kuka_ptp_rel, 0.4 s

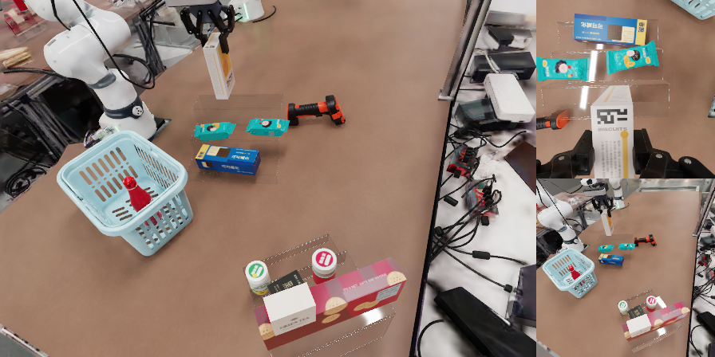R joints -8 -36 21 -143 12 109 81, 360 101 316, 0 -1 -100, -97 -26 0, 33. Camera 885 -598 726, -35 57 -75, 91 41 -12

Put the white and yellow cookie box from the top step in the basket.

PTP_REL {A1 -3.55, A2 -7.68, A3 -9.12, A4 -1.45, A5 -4.42, A6 -7.20, A7 -4.87}
GRIP(33.8)
